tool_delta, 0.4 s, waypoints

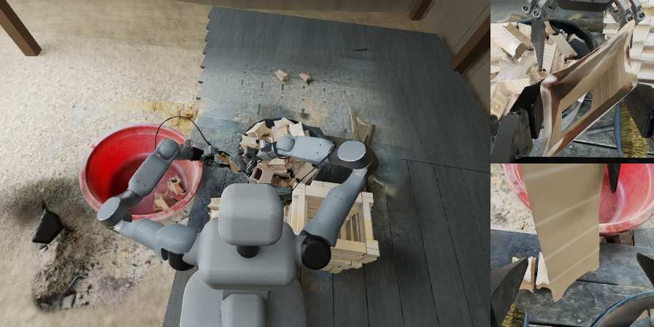R -14 1178 688, -74 67 8, 1 -11 99, 95. L -63 1141 681, 90 43 7, 5 6 -100, 59. Camera 1618, 2 86 50, 100 -2 0

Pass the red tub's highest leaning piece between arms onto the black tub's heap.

R501495546500500500496 L500500500500500500476
